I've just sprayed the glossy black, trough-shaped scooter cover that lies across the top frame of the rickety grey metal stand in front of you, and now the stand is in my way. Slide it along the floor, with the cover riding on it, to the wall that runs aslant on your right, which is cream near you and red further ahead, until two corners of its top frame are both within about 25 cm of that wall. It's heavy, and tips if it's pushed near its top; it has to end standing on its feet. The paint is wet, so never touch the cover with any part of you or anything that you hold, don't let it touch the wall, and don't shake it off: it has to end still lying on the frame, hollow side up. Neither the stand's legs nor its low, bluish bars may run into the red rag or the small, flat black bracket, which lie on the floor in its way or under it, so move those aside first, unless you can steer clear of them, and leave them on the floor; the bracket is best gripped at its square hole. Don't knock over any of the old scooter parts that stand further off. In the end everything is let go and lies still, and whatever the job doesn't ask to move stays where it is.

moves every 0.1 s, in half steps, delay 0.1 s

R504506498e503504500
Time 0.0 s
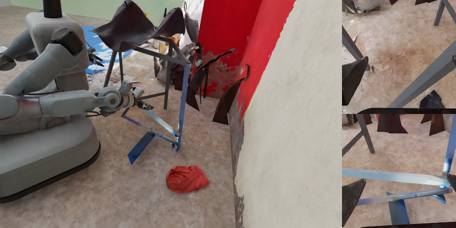C538 R477655462550555567580501440102e363604364 L377656591576556533539502408101e266620494

R518522494502504504500e516512500
R536546487504508508500e531526499
R553570478504512511500e546536500
R568592472504516514500e560544502
R579612468502518517500e573548504
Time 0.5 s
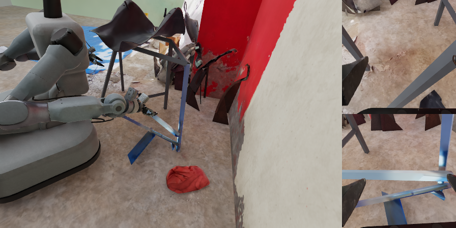C538 R485665459551556565575507435102e370610364 L377656591576556533539502408101e266620494

R585626463499520520500e583550508
R592636455497520520500e592548509
R596642443494522521500e598542514
R600642432489524520500e602534517
R603634418485524516500e603526518
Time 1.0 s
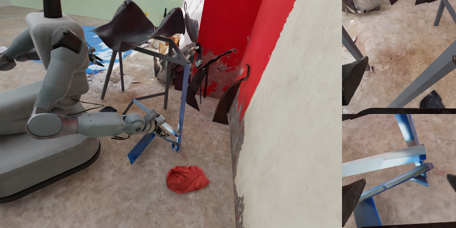C538 R508697448552566555560518422102e392621366 L377656591576556533539502408101e266620494

R603620406482524513500e600516518
R600602393480526512500e595508519
R596582382478526511500e588500518
R587562380478524508500e579494517
R578542386481522505500e567490515
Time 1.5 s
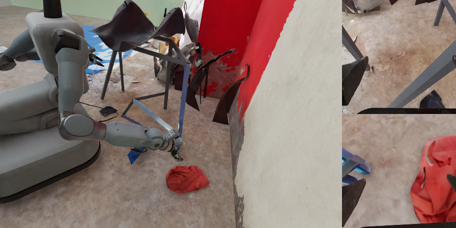C538 R533722424554578531539510409102e415624371 L377656591576556533539502408101e266620494

R562528399485520503500e553490511
R545516418488516503500e538490507
R527508450492508501500e522494505
R512504479e509498502
R502502494
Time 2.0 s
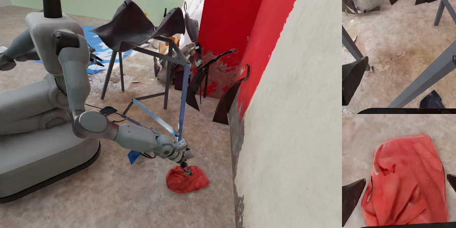C538 R545727405555582516527500404102e426622373 L377656591576556533539502408101e266620494

hold
hold
hold
R515524504500502500478
R531548509500506500478
R533562513502508501462
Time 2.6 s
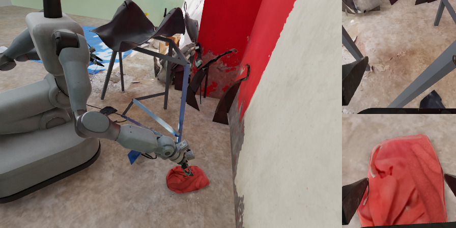C538 R548730405556582515526500404090e428624376 L377656591576556533539502408101e266620494

R530558511502506501474
R520538503500504500484
R507528498499504502494
R498528499
R498526503
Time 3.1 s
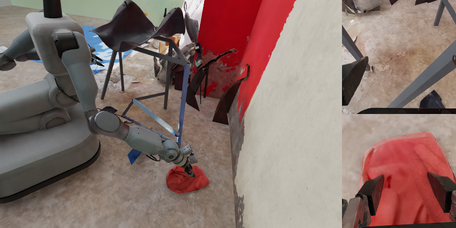C538 R553740407556582513523500403057e435630386 L377656591576556533539502408101e266620494

R497522500
R497516500500500500495e509498505
R494516501500500500495
R493514499499498502478
R491514498499500502480
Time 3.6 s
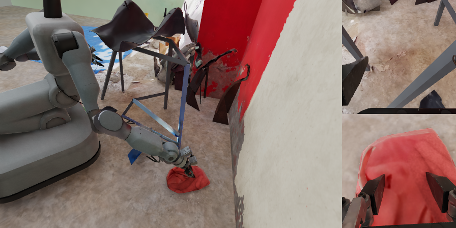C538 R554743407557581513523500403051e437630388 L377656591576556533539502408101e266620494

R491512498499500502467
R488512498500500503476
R487510500499500504470
R487510500499500504478
R487506500500500503479
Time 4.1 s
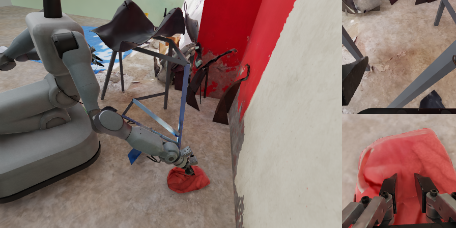C538 R555743407557581513523500403022e437630388 L377656591576556533539502408101e266620494

R487504500500500503479
R484492488
R485478478
R492482481
R500490497
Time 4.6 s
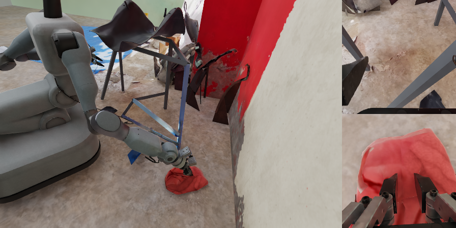C538 R552741404555582513523500403022e435629385 L377656591576556533539502408101e266620494

R499498504
hold
hold
hold
R476498486 L502502507501498498500
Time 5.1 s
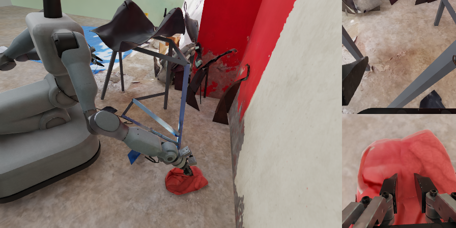C538 R552740404556582513523500403022e434628383 L377656591576556533539502408101e266620494

R451498469 L504502514501494498500
R437500457 L506504518501494498500e486490517
R437498460 L508502516502494497500e479482524
R440496463 L503508512
R460498473 L503508505498498499500
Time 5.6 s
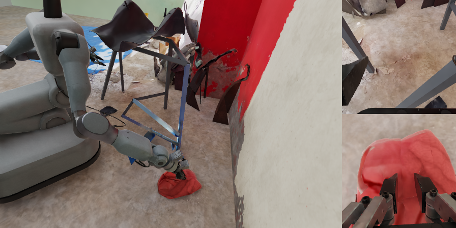C538 R539740396556582513522501403021e425624375 L378657595575554538543503410102e264619497

R460498473 L504504514501494498500
R451494469 L506504518502492497500e487488520
R437498457 L508504519501494496500e480486528
R458500472 L504510508
R460498473 L504506514501494498500
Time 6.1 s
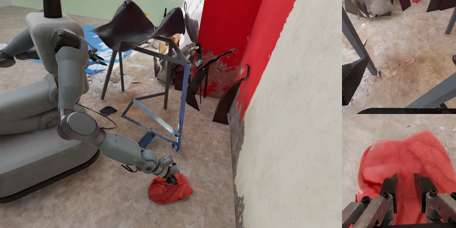C538 R526740388555582513522500403021e416619367 L379657599575552541547503412102e263618500

R452494470 L510504523502492497500
R436502459 L511506524502490497500e498504522
R454502474 L506506518501494498500e489492524
R454502474 L507506513501496498500
R448498469 L507506526502490497500
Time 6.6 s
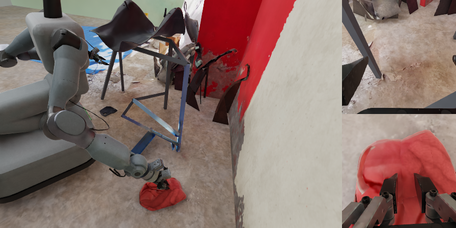C538 R515739380556582513523500403021e409614362 L381658604573550547553504415102e263620504

R434504458 L512506530504490495500
R453504473 L508506519502494497500e499504517
R456502472 L507506521501492496495e497502520
R449500467 L509508525502490497495
R432506457 L512508530502490497500
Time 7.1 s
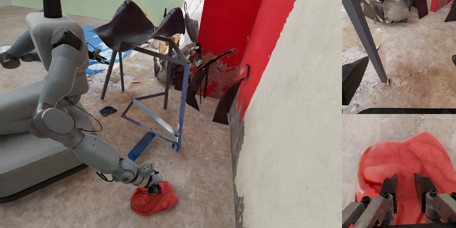C538 R503739372556582514523500403021e402609359 L383659611570546555560504420099e265623507

R452504470 L509504520502494497500
R456502472 L509506520502492497500
R449500467 L510508526501490496500e512516514
R434506455 L512506530502490494500e512516520
R453504465 L507504521502494497500
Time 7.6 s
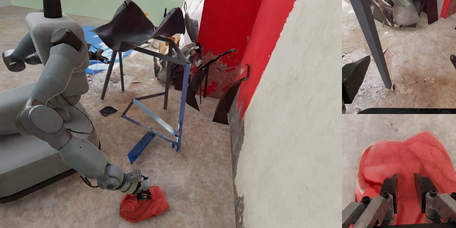C538 R490739364556582514523501403021e394605357 L385660617567542561566504425097e269628509

R456502465 L509506520502494497500
R449502465 L510506529502490497500
R432508451 L512508530502488497500
R452506464 L508506519502492497500e510512513
R455504464 L509506520501494496500e508510516
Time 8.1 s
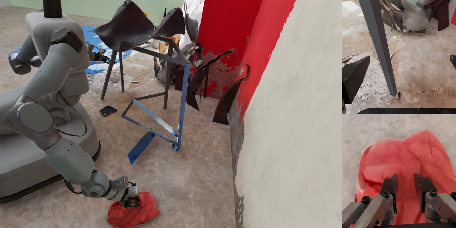C538 R477740356556582514523501403021e388602356 L388661624563539568572504431097e274634511

R449500462 L510508526502492497500
R433506449 L512506530504488495500
R452504464 L508506519502492497500
R455504467 L512508527502490497495e520518516
R447502463 L515510542505486494495e534526522
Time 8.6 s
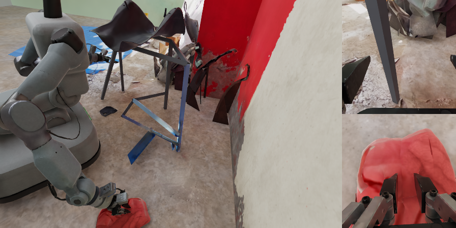C538 R466740348556582514523501403021e383600356 L389662630558535573578503437097e279638514

R458506466499500502514 L519510543503486492500
R481508482499500502505 L515512542502486494500
R498500499500500500532 L516508538504486495500
R499494502500500500527 L514508534504488495500
R497472500500500500519 L514508527502490494500e521512522
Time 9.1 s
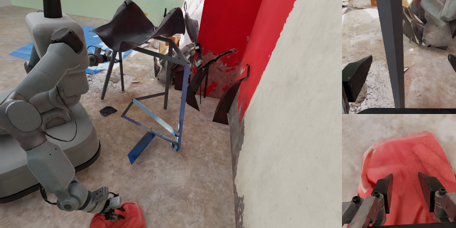C538 R460741343556582513523501403042e381599356 L393664641550529582585502447093e288645518

R500456500500500500506 L509508525502492497500e513506526
R500468500 L507506513
R502474504 L504504508501498498500
R500472503 L502502507
R502472501 L503504505500496500500
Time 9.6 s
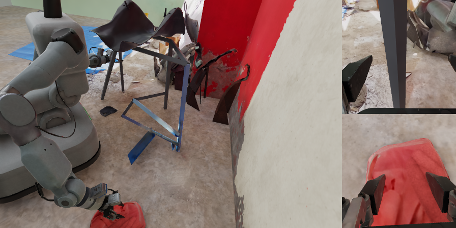C538 R460733343556582513522501403054e379592354 L395665645547526584587500452093e291647521

R502478501 L502502504e495498516
R502482501 L504502501e491494518
R500486500 L502500504
R502486501 L502504501
R502486501 L500502503
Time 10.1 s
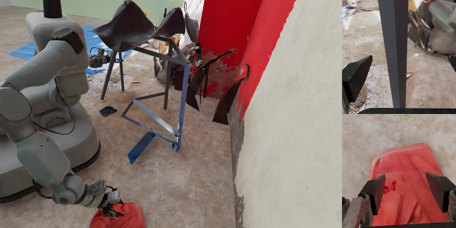C538 R460728343556582513523501403054e378587353 L395665646545526585588500453093e291646523

R502486501 L502502504501498498500
R502490501
R500496500 Le495496509
Le493496509
hold
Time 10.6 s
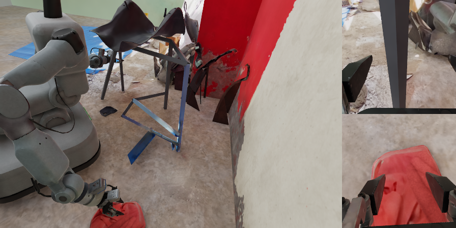C538 R460726343556582513523501403054e378585353 L395665647545526586589500454093e291646524

hold
hold
R504506508e500506500
R510522536497498498500e496522505
R522540581498494493500e493546512
R535554633500492490500e491568521
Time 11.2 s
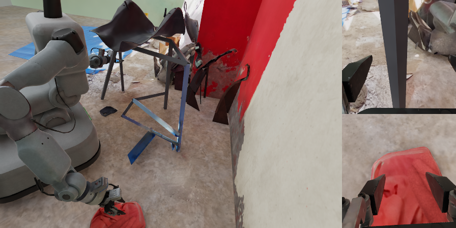C538 R462728347557581512524498403054e378589354 L395665647545526586589500454093e291646525

R557552670500492484500e493586528
R579536709500490477500e497600539
R603508740502488468500e504610549
R624470762504490463500e514614560
R635426773508492455500e523614567
